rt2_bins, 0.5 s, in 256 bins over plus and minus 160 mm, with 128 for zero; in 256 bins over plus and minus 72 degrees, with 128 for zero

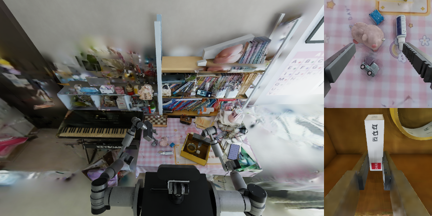R 510 -281 71, 24 -11 -97, 40 92 0, 14. L 498 135 187, 5 -50 -87, -100 -9 -1, 61. Camera -112 44 1203, 70 4 -72, 4 -100 -2

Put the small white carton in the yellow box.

0 130 130 117 128 128 128 255 128 128 128 128 128 128 86
